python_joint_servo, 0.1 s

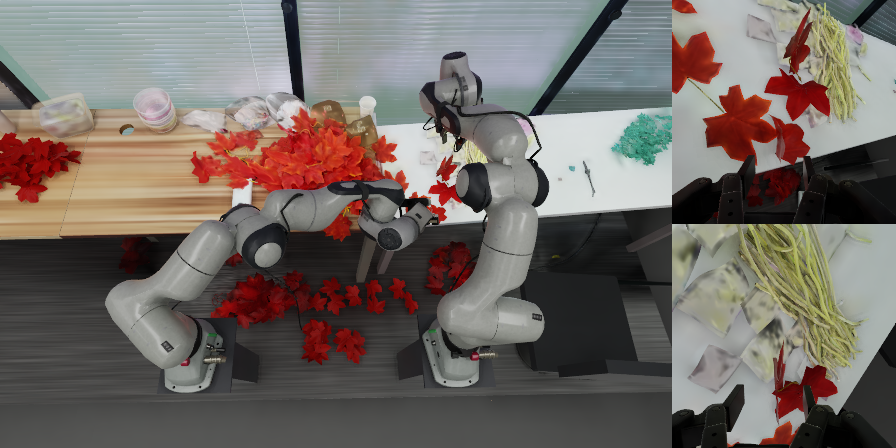R joints -7 47 10 -68 -20 98 55, 683 -489 148, -26 -23 -94, -70 -62 35, 60. L joints -42 68 -32 -66 98 154 -124, 414 -376 83, 52 -53 -67, -22 -84 50, 51. Camera -175 -14 1323, 41 -3 -91, -2 -100 2
right.servo_j([-0.121, 0.818, 0.172, -1.194, -0.342, 1.706, 0.953])
right.gripper.move(0.060)
left.servo_j([-0.736, 1.184, -0.563, -1.151, 1.708, 2.681, -2.167])
left.gripper.move(0.051)

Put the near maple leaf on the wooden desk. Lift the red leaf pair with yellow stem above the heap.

right.servo_j([-0.136, 0.813, 0.166, -1.288, -0.348, 1.794, 0.964])
left.servo_j([-0.764, 1.293, -0.576, -1.000, 1.673, 2.680, -2.072])
left.gripper.move(0.042)
